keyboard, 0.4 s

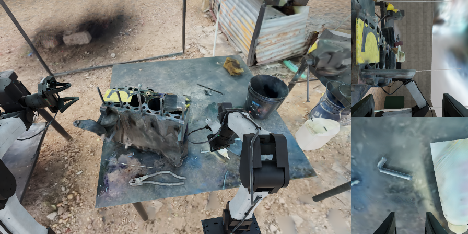R 178 739 425, -16 99 4, 92 14 37, 28. L -393 476 513, 92 0 40, 0 -100 1, 65. Camera 799, 0 77 64, 100 0 0

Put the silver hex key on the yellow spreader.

R> a4 w7 i6 q27 j7 x1
